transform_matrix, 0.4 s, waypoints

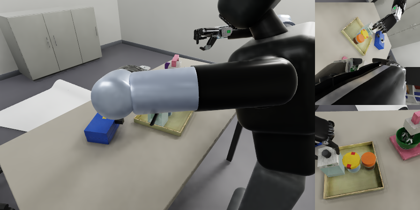R 342 -261 225, -2 89 -45, 50 40 77, 20, tips 0 28 142, -8 67 131, -10 40 76, -28 43 76, -45 48 72. L 323 102 105, -11 -16 -98, 15 -98 15, 63, tips -21 -2 143, -11 73 131, 0 49 79, 16 48 69, 34 54 70. Camera -32 591 496, 49 -67 -56, -81 -59 0
right matrix: -0.866 0.500 -0.024 0.342 0.207 0.402 0.892 -0.261 0.455 0.767 -0.451 0.225; gripper: 0.020; thumb: 0.000 0.028 0.142; index: -0.008 0.067 0.131; middle: -0.010 0.040 0.076; ring: -0.028 0.043 0.076; little: -0.045 0.048 0.072
left matrix: 0.982 0.154 -0.110 0.323 0.135 -0.977 -0.165 0.102 -0.133 0.147 -0.980 0.105; gripper: 0.063; thumb: -0.021 -0.002 0.143; index: -0.011 0.073 0.131; middle: 0.000 0.049 0.079; ring: 0.016 0.048 0.069; little: 0.034 0.054 0.070

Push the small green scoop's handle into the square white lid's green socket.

right matrix: -0.866 0.500 -0.025 0.342 0.206 0.401 0.893 -0.260 0.456 0.768 -0.450 0.225; gripper: 0.026; thumb: 0.000 0.029 0.141
left matrix: 0.980 0.162 -0.111 0.319 0.143 -0.976 -0.166 0.105 -0.136 0.147 -0.980 0.102; gripper: 0.019; index: -0.011 0.074 0.131
